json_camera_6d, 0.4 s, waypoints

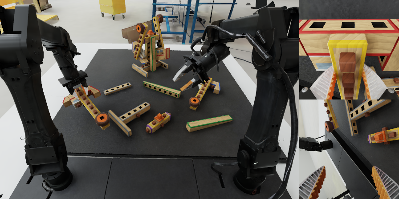R 120 -62 605, -77 62 16, 53 48 70, 63. L -302 -24 710, 13 78 61, 76 -48 45, 31. Camera 557, 1 -77 -64
{"right": {"position": [0.120, -0.062, 0.605], "rotation": [-0.361, -0.616, 0.700, 0.534, 0.479, 0.697], "gripper": 0.063}, "left": {"position": [-0.302, -0.024, 0.710], "rotation": [-0.641, -0.400, 0.655, 0.756, -0.478, 0.448], "gripper": 0.031}}

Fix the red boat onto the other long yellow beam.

{"right": {"position": [0.128, -0.053, 0.613], "rotation": [-0.378, -0.598, 0.707, 0.582, 0.441, 0.684], "gripper": 0.063}, "left": {"position": [-0.321, 0.000, 0.729], "rotation": [-0.674, -0.398, 0.623, 0.736, -0.434, 0.519], "gripper": 0.020}}
